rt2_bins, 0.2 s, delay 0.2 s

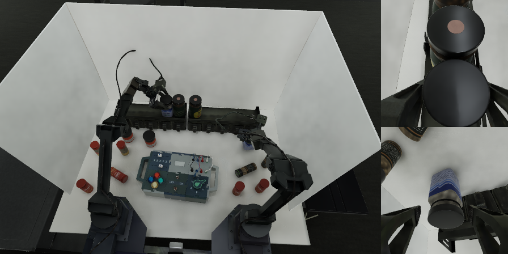R 382 -332 137, 38 -15 -91, 35 93 -1, 67. L 573 116 178, -1 -72 -69, -100 1 0, 66. Camera -161 -48 1096, 54 3 -84, 5 -100 0

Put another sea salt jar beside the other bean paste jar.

0 128 128 128 128 128 128 0 128 134 130 128 128 128 0
